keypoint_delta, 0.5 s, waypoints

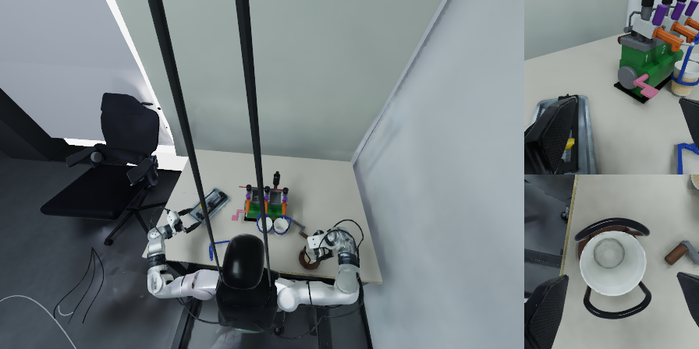R 262 880 301, -30 95 3, -14 -7 99, 82. L -288 826 425, 76 14 63, 64 -2 -77, 81. Camera 1026, 2 77 63, 100 -2 0

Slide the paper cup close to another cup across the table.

R507504506515496479509511487 L500500500503500496497500504
